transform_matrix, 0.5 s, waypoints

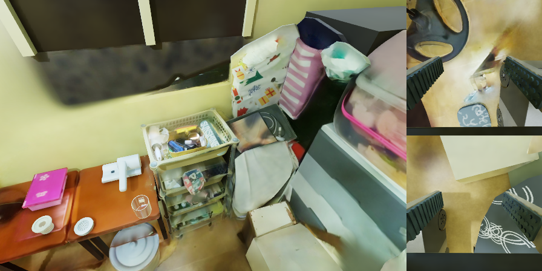R 363 -448 -188, 22 -3 -98, -1 -100 3, 76. L 283 431 -243, 22 0 -98, 1 -100 0, 76. Base. Head 0 42. Camera 378 -2 665, 74 -2 -67, -2 -100 1
right matrix: 0.976 -0.014 0.219 0.363 -0.006 -0.999 -0.034 -0.448 0.220 0.032 -0.975 -0.188; gripper: 0.076
left matrix: 0.976 0.011 0.215 0.283 0.011 -1.000 0.001 0.431 0.215 0.001 -0.977 -0.243; gripper: 0.076
base: 0.000 0.000 0.000
head: 0.000 0.741

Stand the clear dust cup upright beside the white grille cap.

base: 0.026 0.002 -0.022
